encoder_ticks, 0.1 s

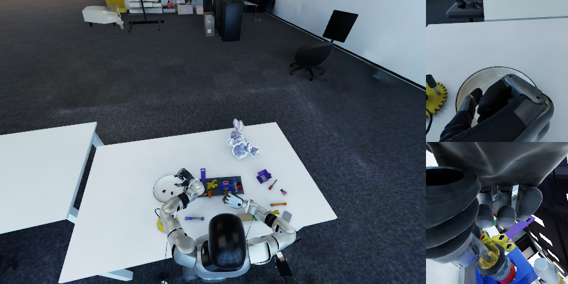R joints -30 -64 59 -9 -86 2 -33, 304 -63 43, 69 28 -67, 7 -94 -33, 10, tips 8 -85 131, 7 -107 130, 13 -77 86, 27 -80 86, 39 -82 70. L joints -68 40 -80 14 86 20 -84, 378 225 117, -10 90 -41, 99 10 -2, 43, tips 6 66 136, 2 121 135, 10 78 86, 25 81 82, 38 84 71. Camera -129 50 1011, 66 -4 -75, -4 -100 2
1704,1323,2722,1946,1067,2074,1678,10,8,-85,131,7,-107,130,13,-77,86,27,-80,86,39,-82,70,1279,2503,1143,2207,3022,2278,1089,43,6,66,136,2,121,135,10,78,86,25,81,82,38,84,71

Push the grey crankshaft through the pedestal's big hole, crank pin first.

1702,1325,2722,1952,1069,2071,1675,0,8,-85,132,7,-107,130,13,-77,86,28,-80,86,39,-82,70,1279,2503,1143,2207,3022,2278,1089,45,6,66,136,2,121,135,10,78,85,25,81,82,38,84,71
